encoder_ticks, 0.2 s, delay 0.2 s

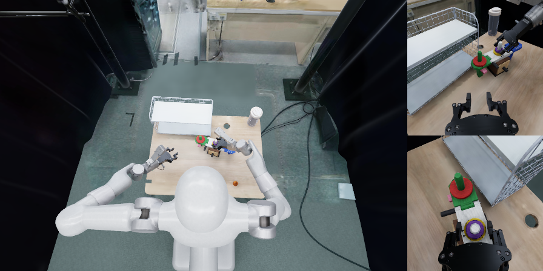R joints 17 29 -32 -92 8 39 39, 463 -64 138, 38 59 -71, 84 -54 1, 52. L joints 8 81 37 -116 -54 -7 -7, 364 195 216, 62 -63 -47, -71 -70 0, 31. Camera -17 -4 1415, 38 2 -92, 3 -100 -1
2241,2383,1683,999,2137,2496,2487,52,2141,2973,2468,733,1430,1965,1972,31

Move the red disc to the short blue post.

2233,2395,1692,983,2142,2501,2490,52,2141,2973,2468,733,1430,1965,1972,32
